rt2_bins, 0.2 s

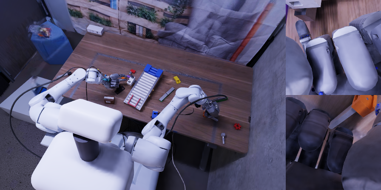R 501 -451 71, 3 12 -99, 15 98 12, 52, tips -55 -133 241, -52 -198 242, -19 -135 144, 4 -133 146, 21 -137 140. L 554 155 96, 36 -93 -12, -5 11 -99, 23, tips -79 149 215, -79 181 216, -35 142 114, -14 142 110, 7 145 107. Camera -170 -242 1221, 48 18 -86, 34 -94 0

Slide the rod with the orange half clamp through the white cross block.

0 129 129 128 128 128 128 118 128 128 128 128 128 128 128 128 128 128 128 128 128 128 128 128 128 128 128 128 128 185 128 128 128 128 128 128 128 128 128 128 128 128 128 128 128
